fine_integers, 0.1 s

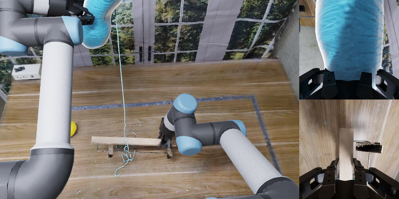R 515 -37 106, 0 26 -97, -100 0 0, 27. L 749 152 587, 22 -88 -41, 97 20 9, 40. Camera 42 46 1131, 55 -4 -83, -7 -100 0
51480,-3654,10647,-20878,20786,2768,2702,74945,15249,58653,13581,15808,-7755,3964

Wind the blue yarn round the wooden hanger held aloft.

50395,-3585,10655,-20884,20773,2802,0,75659,15578,57781,13571,15771,-7717,7
